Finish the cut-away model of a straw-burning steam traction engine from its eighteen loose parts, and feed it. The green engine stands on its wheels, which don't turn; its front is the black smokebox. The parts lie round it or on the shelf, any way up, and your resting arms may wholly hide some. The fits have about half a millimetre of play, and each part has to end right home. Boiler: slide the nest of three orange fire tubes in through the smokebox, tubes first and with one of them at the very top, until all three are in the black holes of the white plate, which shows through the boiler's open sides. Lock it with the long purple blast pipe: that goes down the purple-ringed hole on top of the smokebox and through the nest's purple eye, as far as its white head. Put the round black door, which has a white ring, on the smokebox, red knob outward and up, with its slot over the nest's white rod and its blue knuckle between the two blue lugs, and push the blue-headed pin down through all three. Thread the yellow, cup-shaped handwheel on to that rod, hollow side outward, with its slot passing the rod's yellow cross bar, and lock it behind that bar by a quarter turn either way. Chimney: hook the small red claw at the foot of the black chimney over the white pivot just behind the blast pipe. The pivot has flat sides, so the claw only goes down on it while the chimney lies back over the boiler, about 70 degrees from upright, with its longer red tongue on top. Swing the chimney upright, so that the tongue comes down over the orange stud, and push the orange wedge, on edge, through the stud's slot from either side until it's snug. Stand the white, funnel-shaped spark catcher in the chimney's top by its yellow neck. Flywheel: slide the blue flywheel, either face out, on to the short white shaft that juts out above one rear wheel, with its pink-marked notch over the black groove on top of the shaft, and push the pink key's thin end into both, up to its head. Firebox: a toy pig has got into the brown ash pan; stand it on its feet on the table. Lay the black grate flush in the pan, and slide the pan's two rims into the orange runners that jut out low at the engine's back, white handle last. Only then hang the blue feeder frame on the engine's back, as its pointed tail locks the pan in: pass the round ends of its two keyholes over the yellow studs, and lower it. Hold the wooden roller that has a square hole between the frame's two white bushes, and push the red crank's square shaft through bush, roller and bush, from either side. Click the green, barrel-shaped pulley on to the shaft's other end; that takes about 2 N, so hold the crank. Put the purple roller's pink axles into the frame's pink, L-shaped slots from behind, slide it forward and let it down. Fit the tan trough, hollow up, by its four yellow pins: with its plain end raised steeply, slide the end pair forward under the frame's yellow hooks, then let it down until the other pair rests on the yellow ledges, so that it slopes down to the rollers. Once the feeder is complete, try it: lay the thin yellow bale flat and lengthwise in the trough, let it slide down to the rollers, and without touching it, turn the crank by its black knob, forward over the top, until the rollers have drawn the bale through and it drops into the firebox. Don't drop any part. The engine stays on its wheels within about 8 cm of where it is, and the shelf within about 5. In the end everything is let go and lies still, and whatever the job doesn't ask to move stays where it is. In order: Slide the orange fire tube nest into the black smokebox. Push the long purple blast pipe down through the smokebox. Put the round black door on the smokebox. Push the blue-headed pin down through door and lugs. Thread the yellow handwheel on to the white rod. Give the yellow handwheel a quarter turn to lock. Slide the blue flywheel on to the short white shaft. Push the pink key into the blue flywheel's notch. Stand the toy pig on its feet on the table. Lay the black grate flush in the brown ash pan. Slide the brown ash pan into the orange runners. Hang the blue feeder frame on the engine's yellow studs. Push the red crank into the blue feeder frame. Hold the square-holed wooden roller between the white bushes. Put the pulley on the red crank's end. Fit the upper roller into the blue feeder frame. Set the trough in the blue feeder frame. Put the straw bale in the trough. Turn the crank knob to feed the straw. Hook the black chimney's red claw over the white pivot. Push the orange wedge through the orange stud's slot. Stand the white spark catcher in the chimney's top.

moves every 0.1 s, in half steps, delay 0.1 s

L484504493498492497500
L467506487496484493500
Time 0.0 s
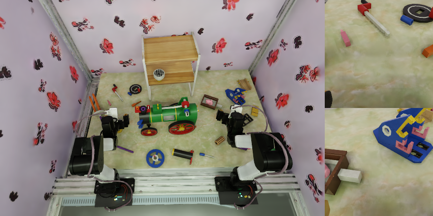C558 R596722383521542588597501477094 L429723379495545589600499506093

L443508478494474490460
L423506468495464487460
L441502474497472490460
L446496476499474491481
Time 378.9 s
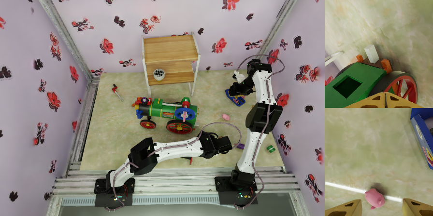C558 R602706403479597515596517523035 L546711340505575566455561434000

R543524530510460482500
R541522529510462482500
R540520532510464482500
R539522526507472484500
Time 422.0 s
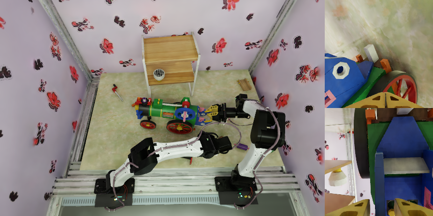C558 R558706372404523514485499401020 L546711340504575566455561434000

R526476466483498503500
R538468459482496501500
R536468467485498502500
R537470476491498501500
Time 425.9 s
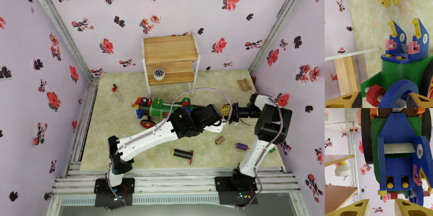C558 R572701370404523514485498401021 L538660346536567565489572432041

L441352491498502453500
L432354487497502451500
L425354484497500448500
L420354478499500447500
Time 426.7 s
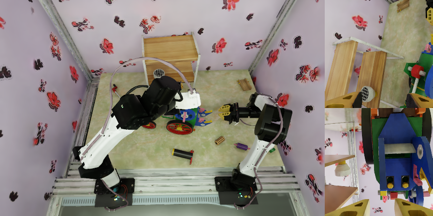C558 R572702370404523514485499401021 L513622346555547569524570433041

L403380457494500443500
L403388457492498440500
L403394457491496438500
L411410464488492440500
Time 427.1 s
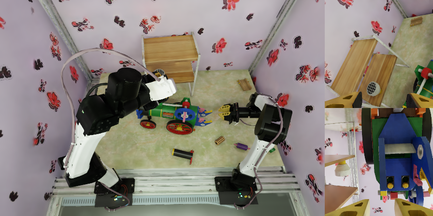C558 R572702370404523514485499401021 L496607344560535572546559434041

L421420472486490441500
L441442491482488446500
L452462505477486449500
L466478525474486452500
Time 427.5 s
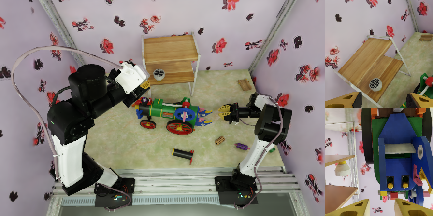C558 R572702370404523514485499401021 L482599345557526578567541438041

L474492543474484455500
L485508562472484461500
L493516571471484463500
L501508557480490470500
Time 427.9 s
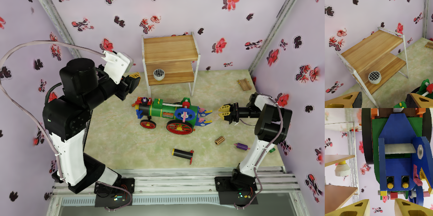C558 R572702370404523514485499401021 L475601353549529582581519445041

L501510560481490472500
L494506557485488471500
L490502554489488474500
L490510562488488475500
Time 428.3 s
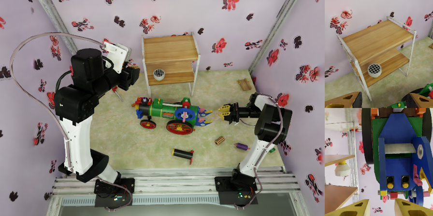C558 R572701370404523514485499401021 L472606364542536583588505453041

L492518572486486476500
L489524581486486476500
L488524579489484477500
L484518572492484479500
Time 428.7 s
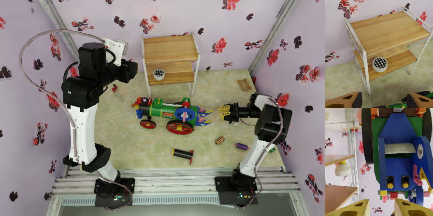C558 R572701370404523514485499401021 L468615375535544582593493464041

L485518576494484478500
L492504565500490484500
L488510567500488484500
L487512568500488484500
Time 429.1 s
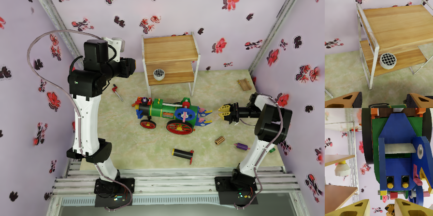C558 R572701370404523514485499401021 L464622384530551581595485474041

L477516571499484482500
L485508562503488485500
L486518566501488486500
L484522567502488487500
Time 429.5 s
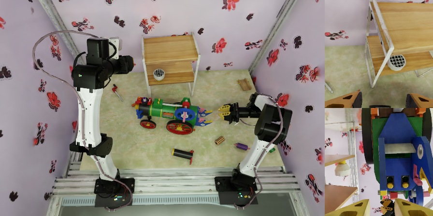C558 R572701370404523514485499401021 L460628390526555579596479483041

L474530578499484487500
L482522568501488490500
L481526569501488490500
L479524566503486489500
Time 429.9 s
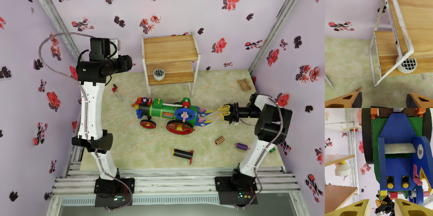C558 R572701370404523514485499401021 L456637398522561576597475492041

L469524569503482489500
L476520563504486491500
L474532566502486492500
L471532566502484492500
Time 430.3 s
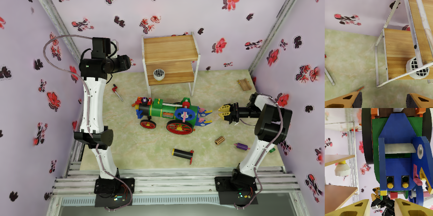C558 R572701370404523514485499401021 L452644404518565574596472501041

L464538570502482492500
L472530563503486494500
L471540561501486495500
L470544559501484495500
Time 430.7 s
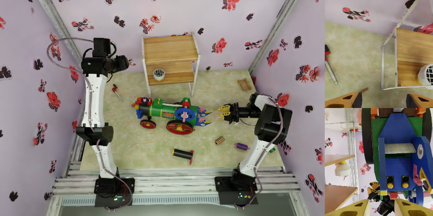C558 R572701370404523514485499401021 L447651409514568572595471509041

L461552565500482496500
L470540559502484496500
L468548560500484496500
L466548557501484495500
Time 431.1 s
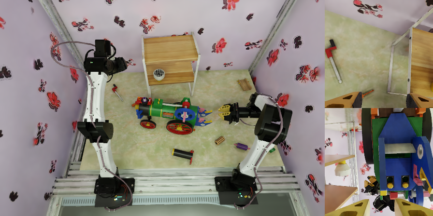C558 R572701370404523514485499401021 L442661415509573568594470520041

L461554560501482495500
L468540552503486498500
L468550552502486499500
L468558552499484498500
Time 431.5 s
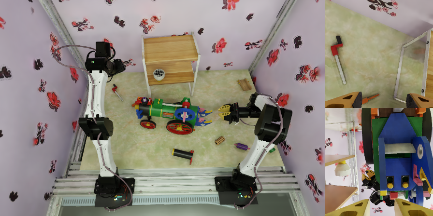C558 R572701370404523514485499401021 L438669419505576565591471528041

L460570554498482497500
L466558548501486497500
L464560545499486498500
L464560545500484500500
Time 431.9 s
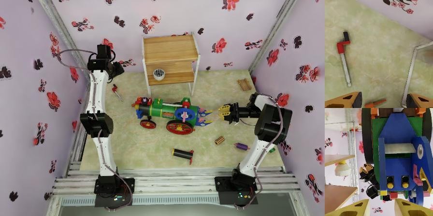C558 R572701370404523514485499401021 L433679422501580560589472536041

L459572549500482500500
L467558543502486499500
L465564539500486500500
L462566538498486501500
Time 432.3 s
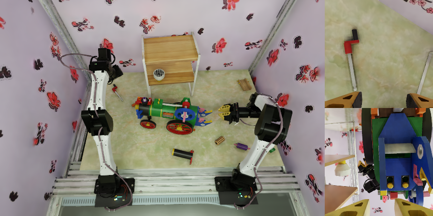C558 R572701370404523514485499401021 L428689425497583556586474543041

L458580539497484502500
L466568534498486501500
L464568530498486501500
L463568529499486503500
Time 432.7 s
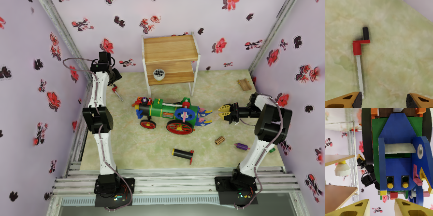C558 R572701370404523514485499401021 L423699427493586550584477550041

L460578531499484503500
L465574527498486501500
L471572522497488502500
L476560519498490501500
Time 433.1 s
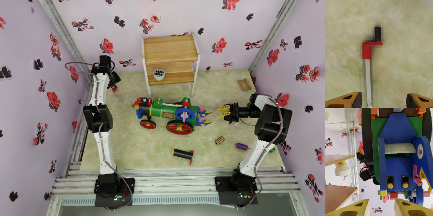C558 R572701370404523514485499401021 L419709428490588546581480556041

L480552517498492501500
L480550517500492500500
L480548514500494500500
L483544515501494502500
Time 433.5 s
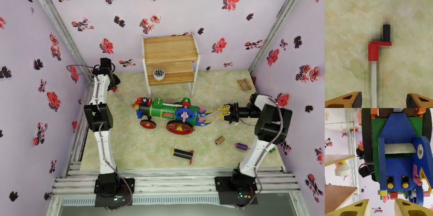C558 R572701370404523514485499401021 L417714428489589543579482558041

L484540516
L487538517501494502500
L486540515
L485540514500494500500
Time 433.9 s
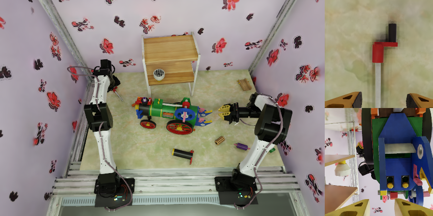C558 R572701370404523514485499401021 L417717427488590541578483560041

L486530515
L488524514
L490520515
L490518515
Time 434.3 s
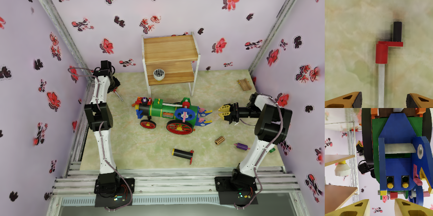C558 R572701370404523514485499401021 L416719427487591541578484561041

L490518515
L490520515
L491518512
L495514508
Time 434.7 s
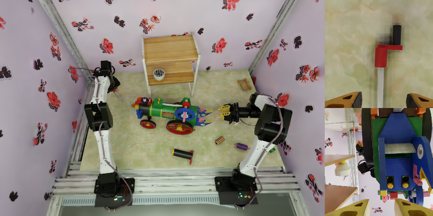C558 R572701370404523514485499401021 L415720429487590542577483561041

L498508504
hold
hold
hold
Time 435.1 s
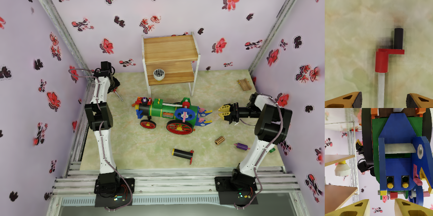C558 R572701370404523514485499401021 L415721429487590542577483561041

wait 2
L500518507497502499500
L497536515
L494548522
L492544526
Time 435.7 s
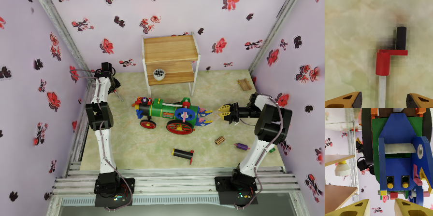C558 R572701370404523514485499401021 L415728430487591539577485562041

L491524528
L490504531509504499500
L495488526509504499500
L499478522509504499500
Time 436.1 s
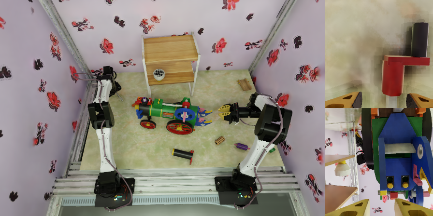C558 R572701370404523514485499401021 L413735432487592538576485563041

L502478515507504500500
L504480514506506499500
L505480513506506499500
L505480513506506499500
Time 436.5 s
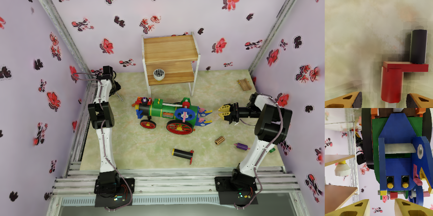C558 R572701370404523514485499401021 L413734433487591539576485563041

L503492512504504500500
L503502512
L502512511
L502522508
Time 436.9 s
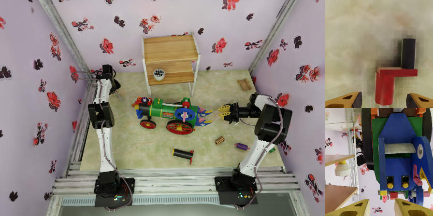C558 R572701370404523514485499401021 L412733435486590541577484562041

L501522506
L501520509
L502512511
L501506509
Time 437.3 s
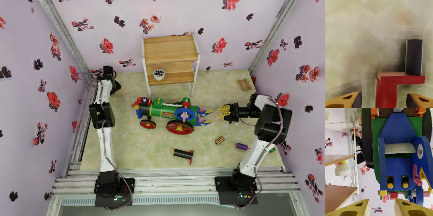C558 R572701370404523514485499401021 L412736435486590540577484562041

L500502504
hold
hold
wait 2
L502502499499502498460
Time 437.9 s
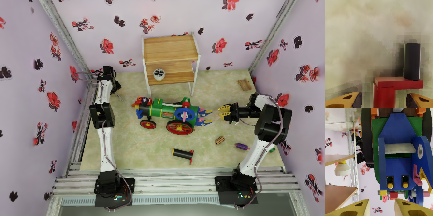C558 R572701370404523514485499401021 L412736436486590541577484561041

L502502499499502498460
L503502501499502498481
L502502499499500498483
L502500496499500498483
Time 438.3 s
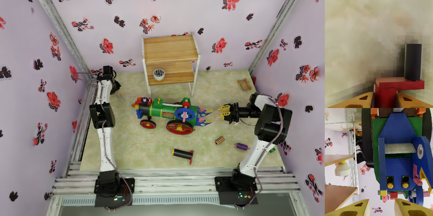C558 R572701370404523514485499401021 L412737437487590542578483561018

L501502495497500499483
L501502495
L501502495
L501502495
L501502495
L501502495
L501502495
L501500495
L501502495
L501502495
L501500495
L501500497
R493486492507496496511 L503476510506500499490
R487472482513492490511 L505452520514500496490
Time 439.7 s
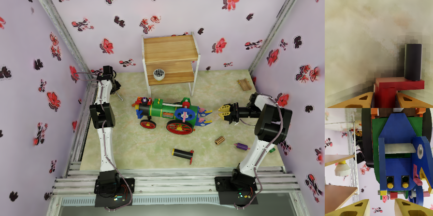C558 R572701370404523514485499401025 L412737436487590541578483561018

R478446471526486485507 L507426512522498490490
R470428462535482481500 L508402502528496484490
R465426453540480481500 L507374484533492478490
R465430449542478480500 L504346484541490476490
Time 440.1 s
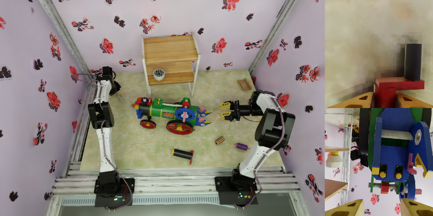C558 R569690366405528513491517402031 L414735430494592538576480562018

R477458460529484485500 L499354510545490483490
R477466460529484485500 L502348515550490482490
R475468457531482486500 L507356508549490481490
R471464450536480483500 L512362488545488478490
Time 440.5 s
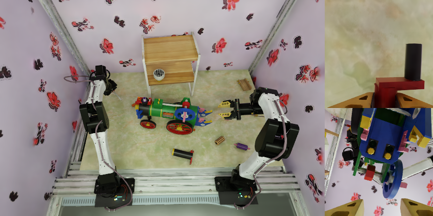C558 R565682361406533512500534406031 L415721425500588547570466563018

R470462446539478484500 L510350489550488478490
R479474457531482486500 L508358505548488483490
R481482460531482489500 L510360506550490482490
R479486461532480488500 L514364501549488481490
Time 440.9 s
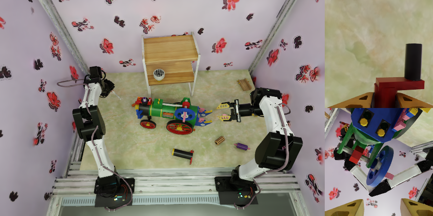C558 R561674353408538511511551415031 L416709419506582557562452562018

R481488465529482490500 L514384496543490482490
R479486461532482488500 L519374496545490483490
R481486460537480488500 L525366495550490482490
R483492468531482489500 L524378497545492485490
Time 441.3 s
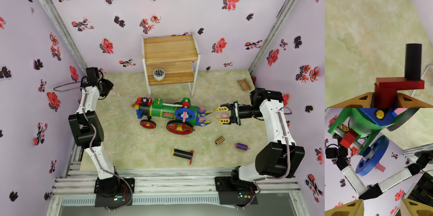C558 R557671347409540510520563425031 L419701413510576564554442561018

R483492468535480489500 L528372493548490483490
R483494464537480488500 L534368491552490481490
R487498470533482490500 L530386492544490484490
R486496469538482489500 L536378490548490483490
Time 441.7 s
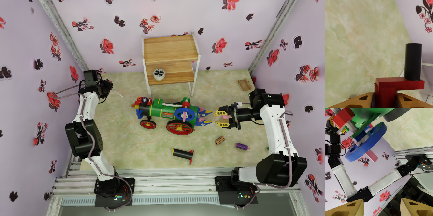C558 R555668342410543509528571436031 L421693408511569571546433558018

R485496471541480487500 L547374489552488481490
R488502479533482490500 L544392488546492484490
R489500481541480490500 L547382486548490483490
R490502483542478489500 L547378486552486481490
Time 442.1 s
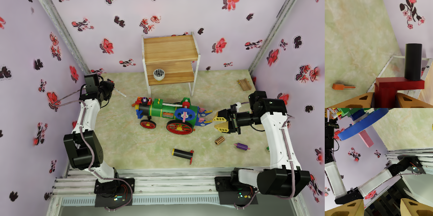C558 R552665335411545508536579450031 L428684403513559579536423552018

R490504487538480489500 L539392487546488484490
R490502487543480491500 L544388484548486483490
R490502487548478490500 L544386481551480484490
R493504492542482492500 L538400482546482487490
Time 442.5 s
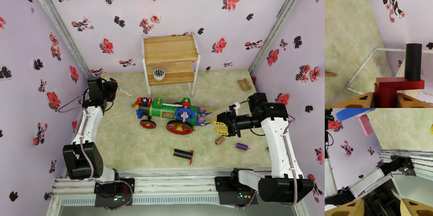C558 R550665330412547507542584465031 L436679398515550585526415546018

R491502493546480491500 L543394479548482483490
R491504493548478490500 L542390477552478481490
R492506498543480491500 L534400480547480482490
R492504498546480491500 L543396475549480481490
